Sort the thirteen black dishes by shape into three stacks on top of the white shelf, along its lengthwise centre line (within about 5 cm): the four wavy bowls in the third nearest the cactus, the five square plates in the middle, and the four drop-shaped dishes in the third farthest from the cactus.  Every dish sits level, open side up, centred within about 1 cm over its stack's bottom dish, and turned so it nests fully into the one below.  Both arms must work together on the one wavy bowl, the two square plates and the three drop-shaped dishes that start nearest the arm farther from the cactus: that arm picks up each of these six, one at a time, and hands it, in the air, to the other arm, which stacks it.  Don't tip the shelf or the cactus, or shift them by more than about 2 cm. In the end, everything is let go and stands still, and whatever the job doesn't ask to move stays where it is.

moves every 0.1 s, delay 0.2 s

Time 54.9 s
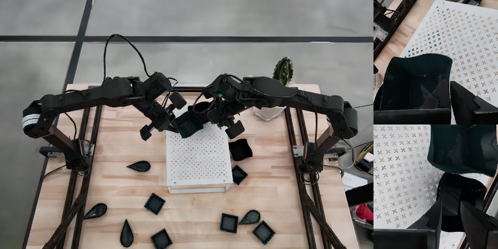C564 R517698352447584509447459574017 L492699338564572471429540443000

R502493498497491504500 L505499504
R502494498498492504500 L504499504500498501500
R503491497497491505500 L504499504499497501500
R503492497497491504500 L504499504
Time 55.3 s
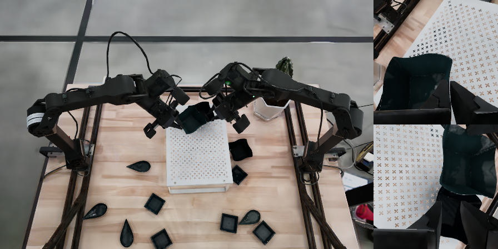C564 R518694351440580495439459568017 L495698341564572475432539439000

R502493498498493503500 L504499504500498501500
R501494498498494503500 L505498505500497501500
R501494498498494503500 L505498506500497501500
R502495498498494503500 L505498505500497501500
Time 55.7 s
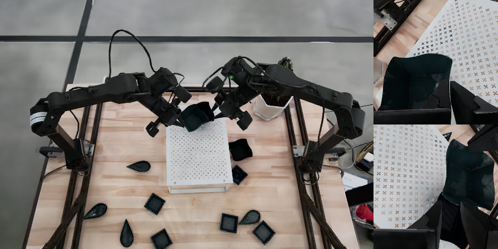C564 R519691350437576485435458563017 L497698342564573477433538436000

R502496498498495502500 L504499503
R501499500 L504499503500498500500
R500500500 L503499504
L503498504499498500500
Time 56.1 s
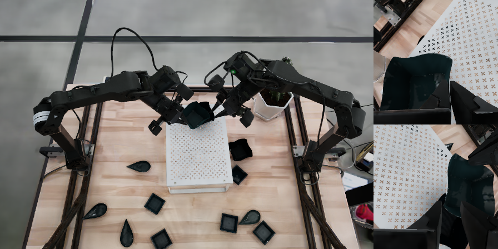C564 R520689350435573479432457559017 L499697344564574479435538434000

L504499503
L504500503500499501500
L503499503500498501500
L503499503
